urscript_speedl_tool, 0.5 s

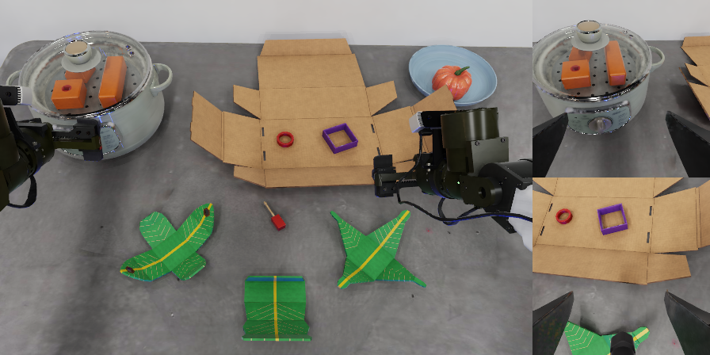R 224 562 404, -23 76 60, 97 15 18, 84. L -295 491 437, 9 49 87, 100 -4 -8, 88. Camera 689, 1 82 57, 100 -1 0

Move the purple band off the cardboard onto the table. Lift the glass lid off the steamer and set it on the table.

speedl(in_tool([0.060, -0.010, 0.090, -0.01, -0.23, -0.17]), a=5) # right
rq_move(33) # right
speedl(in_tool([0.075, -0.024, 0.070, 0.08, -0.09, -0.01]), a=5) # left
rq_move(15) # left
